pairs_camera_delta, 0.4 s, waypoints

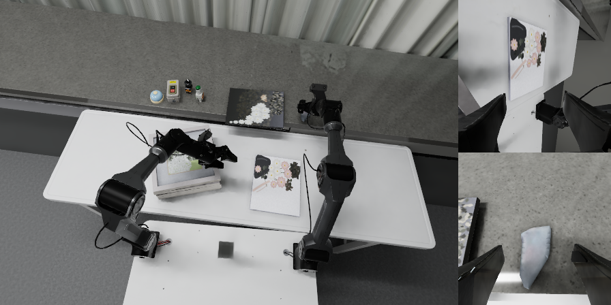R 354 -197 1064, 6 -23 97, 99 11 -3, 76. L -6 34 898, 77 32 55, 64 -33 -69, 69. Camera 1001, 2 -46 -89

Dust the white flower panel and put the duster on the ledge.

R: position x=-1 y=-2 z=+50 rotation rx=-0.5 ry=+0.0 rz=+0.6 grip=-1 | L: position x=+0 y=+0 z=+0 rotation rx=-0.1 ry=+0.1 rz=-0.1 grip=+1
